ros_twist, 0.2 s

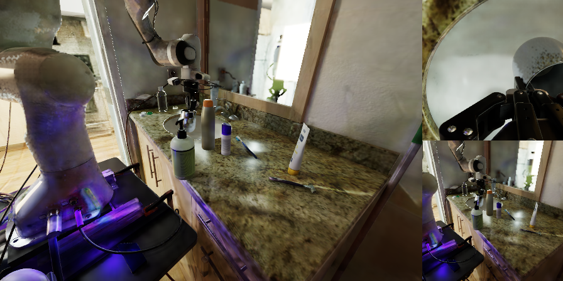R 507 123 67, -10 -3 -99, 45 89 -7, 5. Camera -18 -507 327, 66 61 -44, 68 -73 2

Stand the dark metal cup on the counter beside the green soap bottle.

twist: {linear: {x: -0.210, y: -0.084, z: 0.127}, angular: {x: 0.01, y: -0.10, z: 0.39}}
gripper: {position: 0.000}
